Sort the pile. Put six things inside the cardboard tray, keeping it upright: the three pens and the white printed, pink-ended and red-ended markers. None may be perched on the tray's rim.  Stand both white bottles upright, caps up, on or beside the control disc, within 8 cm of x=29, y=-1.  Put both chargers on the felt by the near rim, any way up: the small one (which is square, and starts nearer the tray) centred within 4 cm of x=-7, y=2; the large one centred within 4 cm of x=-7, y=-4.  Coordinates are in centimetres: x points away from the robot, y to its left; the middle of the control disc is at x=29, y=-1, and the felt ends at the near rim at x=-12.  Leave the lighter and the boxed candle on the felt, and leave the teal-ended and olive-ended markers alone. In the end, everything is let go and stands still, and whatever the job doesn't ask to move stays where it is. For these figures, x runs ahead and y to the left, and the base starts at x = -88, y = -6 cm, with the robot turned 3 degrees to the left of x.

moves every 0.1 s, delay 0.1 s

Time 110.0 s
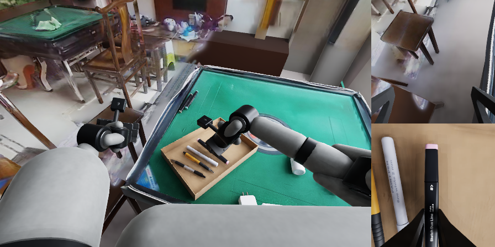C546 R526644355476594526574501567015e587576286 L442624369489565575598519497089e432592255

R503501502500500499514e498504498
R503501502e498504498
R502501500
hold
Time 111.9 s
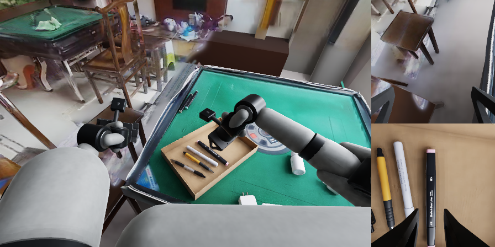C546 R530632355475593527574501567028e591576283 L442624369489565575598519497089e432592255

R539500490499504499500e524499480
R538504486498504499500
R537502488499504500500
R536500490500504500500
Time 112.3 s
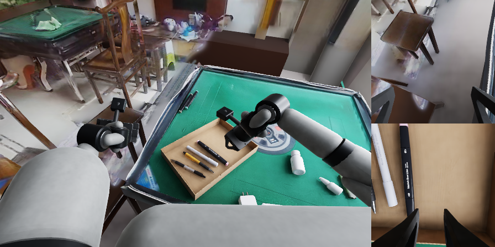C546 R546632351479594528578500562028e600574276 L442624369489565575598519497089e432592255

R536501490500503500500
R535500489499503501500
R536500490499504501500
R536500490499504500500
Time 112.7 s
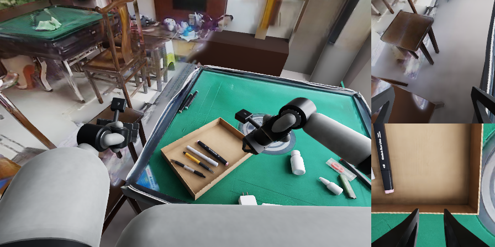C546 R560632347480594529582500558028e609569269 L442624369489565575598519497089e432592255

R535501488499503500500
R535500489500503500500
R536500489500504500505
R535501488499504501505
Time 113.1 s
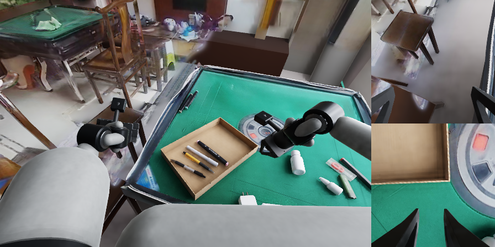C546 R574631344482593531584499554030e616562262 L442624369489565575598519497089e432592255

R534501488499503501500
R535500489499503500500
R536500489499504500500
R535500489499504500500
